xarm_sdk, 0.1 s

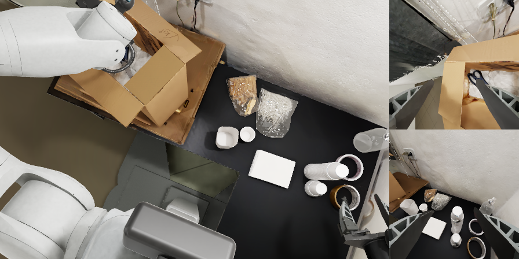R 255 -380 344, 76 34 -56, 41 -91 0, 79. L 436 365 397, 48 44 -76, -18 -80 -57, 82. Camera 146 9 1102, 15 6 -99, 39 -92 0
right.set_servo_cartesian([254.7, -380.0, 343.7, -179.9, -56.3, 23.8])
right.set_gripper_position(821)
left.set_servo_cartesian([435.8, 365.4, 396.7, -142.9, -17.6, -25.8])
left.set_gripper_position(850)

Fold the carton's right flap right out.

right.set_servo_cartesian([254.4, -386.1, 343.2, -181.3, -53.8, 23.0])
right.set_gripper_position(850)
left.set_servo_cartesian([435.9, 365.4, 396.8, -142.9, -17.7, -25.8])
